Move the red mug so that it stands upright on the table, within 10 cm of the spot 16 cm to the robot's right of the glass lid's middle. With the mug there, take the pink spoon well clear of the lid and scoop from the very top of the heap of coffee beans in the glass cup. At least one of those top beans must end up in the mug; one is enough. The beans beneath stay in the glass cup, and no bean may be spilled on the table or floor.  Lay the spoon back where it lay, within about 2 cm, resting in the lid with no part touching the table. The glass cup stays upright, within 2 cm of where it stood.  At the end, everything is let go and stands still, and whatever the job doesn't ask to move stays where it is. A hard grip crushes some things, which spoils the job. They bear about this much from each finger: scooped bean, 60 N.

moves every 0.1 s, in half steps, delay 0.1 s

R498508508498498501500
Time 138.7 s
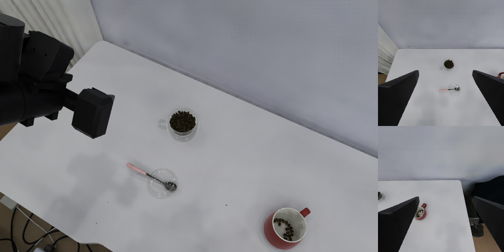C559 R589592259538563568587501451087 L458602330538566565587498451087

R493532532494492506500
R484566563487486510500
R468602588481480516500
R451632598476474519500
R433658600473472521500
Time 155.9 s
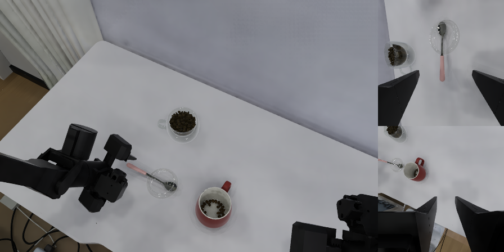C559 R559637273488593534598517487029 L460684324549581533454556431086

L508512509500500500460
L513516511500500500460
L514518512500500500480
L513516511
L511514510
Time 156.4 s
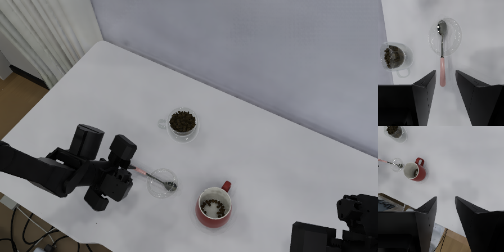C559 R559637273488593534598517487029 L462688326549581532453556432031

L511512510
L511512510
L511510510
L509510507
L509508507
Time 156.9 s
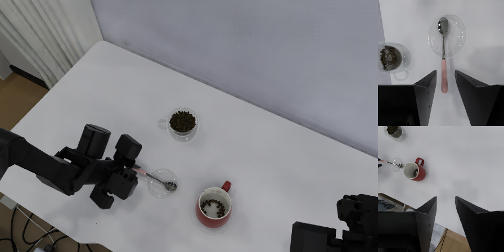C559 R559637273488593534598517487029 L464691328548581532453556432029

L506508506
L506504506
L506504506501498497493
L506504506502498499493
L505504509
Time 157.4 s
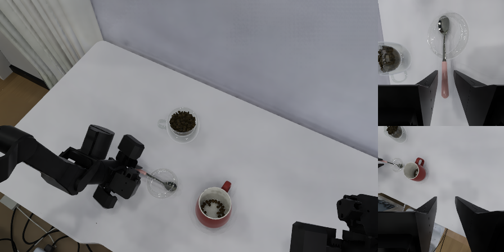C559 R559637273488593534598517487029 L466693329549581533454556431022

L506506506
L508506505
L505506504
L506508503
L506506506
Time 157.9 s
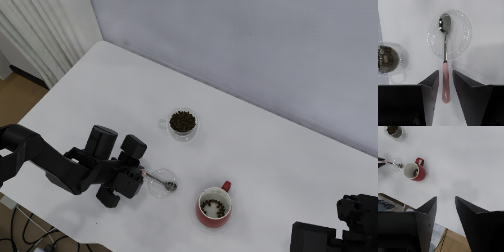C559 R559637273488593534598517487029 L467695330548581533453556431022

L506504506
L506506506
L504504507
L502500503
L502498503
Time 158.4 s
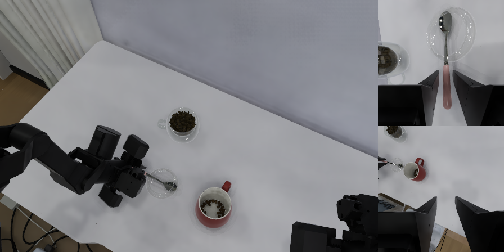C559 R559637273488593534598517487029 L468696330548581533453556431022

hold
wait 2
L501498502500500500478
L500498500499500498478
L500498500499500498492
L499502498500500500493
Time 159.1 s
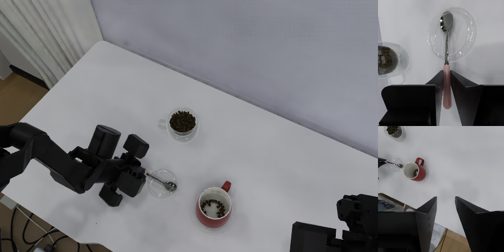C559 R559637273488593534598517487029 L468696331549581533454556431008

L500500500500500500493
L500498500500500500493
hold
hold
hold
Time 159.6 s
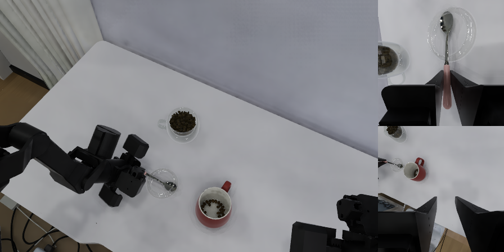C559 R559637273488593534598517487029 L468696331548581533454556431008

hold
L498494501501500506493
L497490502505500513493
L493482504508500518493
L491480505509502520493
L487480505506502515493
L485482506504500511493
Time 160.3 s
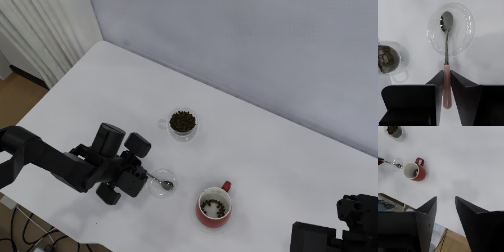C559 R559637273488593534598517487029 L466693331539585537447553434008

L489464509
L495450508500500500493
L508442530502504503493
L523442554505506509493
L534440573507506512493
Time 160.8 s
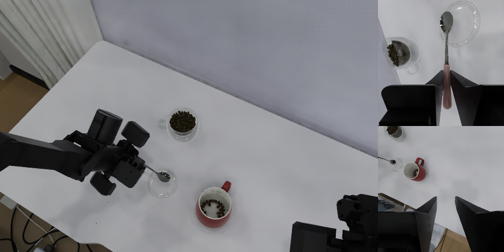C559 R559637273488593534598517487029 L466683336535586538443552436008

L539438582509506516493
L541440585510508517493
L541440585510510517493
L541442585509508516493
L544442586509508516493
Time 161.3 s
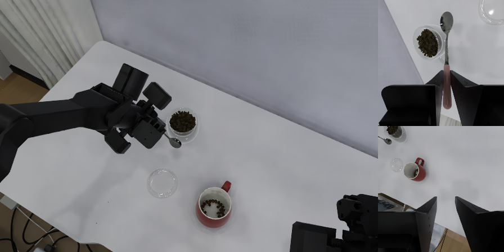C559 R559637273488593534598517487029 L476668357527587542432548444008

L537448575509506516493
L534454566506506515493
L524470544503504510493
L515482529503504505493
L505494513
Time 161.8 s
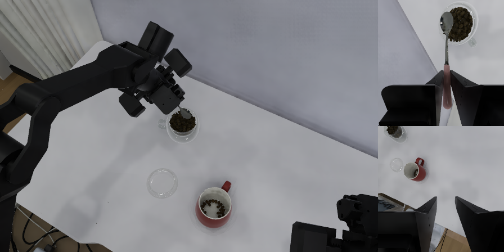C559 R559637273488593534598517487029 L484658373520587546425543451008

L502498503
hold
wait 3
L499504505503502505493
L501502509506506510493
L494508517511512519493
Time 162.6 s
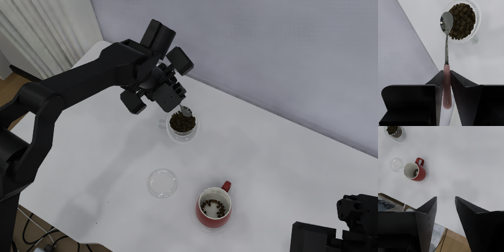C559 R559637273488593534598517487029 L484658374518587547423542453008

L495510519517516525493
L495512519518518527493
L495514519517516525493
L498518513512512521493
L500520507508508514493
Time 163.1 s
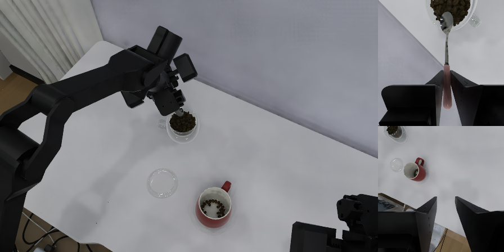C559 R559637273488593534598517487029 L483661379509583556410530470008

L503522501503504505493
L505526497499502498493
L503524498494502490493
L500526500489502486493
L498528501485502479493
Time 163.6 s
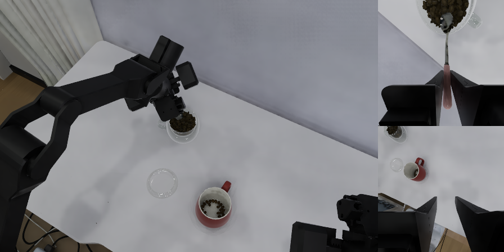C559 R559637273488593534598517487029 L484667379511583555409530473008

L498528501483500475493
L498526501479500473493
L498526501478502471493
L499522503480502470493
L497520502480500470493
